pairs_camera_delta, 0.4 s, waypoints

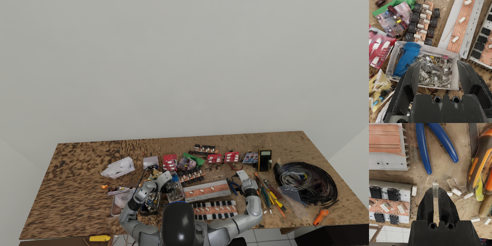R 348 425 1046, -3 55 83, 98 -14 13, 8. L -77 361 1000, 65 17 74, 52 61 -60, 54. Camera 1134, -2 -68 -74

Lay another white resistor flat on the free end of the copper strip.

R: position x=-61 y=-25 z=+22 rotation rx=+0.0 ry=-17.3 rz=-19.9 grip=-8 | L: position x=+0 y=+0 z=+0 grip=+1
